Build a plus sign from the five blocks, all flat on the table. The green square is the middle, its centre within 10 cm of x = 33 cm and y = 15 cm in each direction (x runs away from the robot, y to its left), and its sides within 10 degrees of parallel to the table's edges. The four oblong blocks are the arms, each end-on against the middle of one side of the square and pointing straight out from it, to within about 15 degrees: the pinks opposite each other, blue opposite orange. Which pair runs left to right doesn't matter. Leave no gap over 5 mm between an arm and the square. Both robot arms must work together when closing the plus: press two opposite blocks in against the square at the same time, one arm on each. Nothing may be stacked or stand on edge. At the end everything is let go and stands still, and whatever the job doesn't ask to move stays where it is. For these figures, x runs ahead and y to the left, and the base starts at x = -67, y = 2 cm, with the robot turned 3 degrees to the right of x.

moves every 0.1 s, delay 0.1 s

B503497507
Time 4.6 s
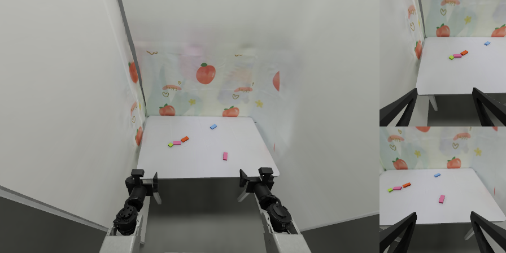C546 R578651326500533594600502499089e570646167 L454658324501538592600499499089e459644165 E500547

B507493509
B511490512
B514488514
B515487514
B515486514
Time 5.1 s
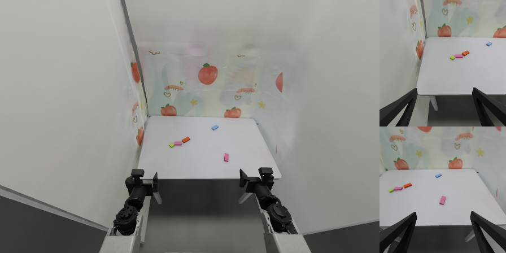C545 R574649326499533594600502500089e567644167 L450656324501538592600499499089e455643165 E500547

B515486514
B515486514
B515486514
B515486514
B515487514
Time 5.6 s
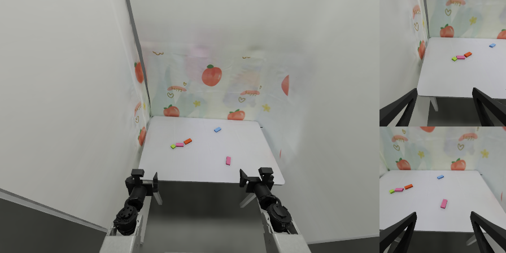C546 R575651327499533594600502501089e570646168 L452658324500538592600499500089e458645165 E500547

B515487514
B515487514
B515486514
B515486514
B515486514
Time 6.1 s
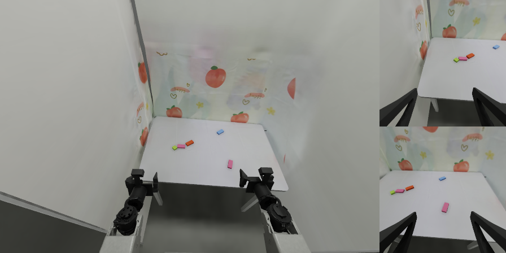C544 R577648329499533594600502500089e570643170 L453654326500538592600499500089e459641167 E500547

B515486514
B515486514
B515486514
B515486513
B515487513
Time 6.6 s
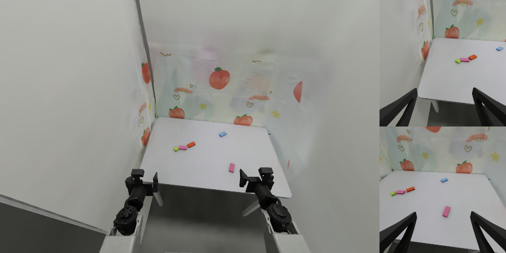C545 R576651327499533594600502501089e570646167 L452658323500538592600499500089e458645164 E500547

B515487514
B515487514
B515486514
B515486514
B515486514
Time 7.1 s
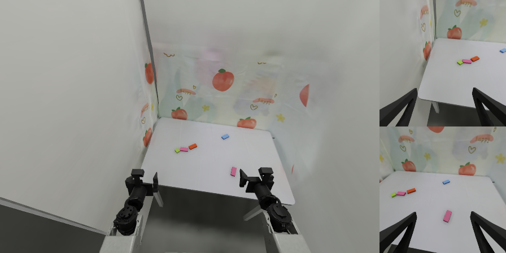C545 R576651326499533594600502500089e569646166 L453657323501538592600499499089e458644164 E500547

B515486514
B515486514
B515486514
B515486514
B515486514
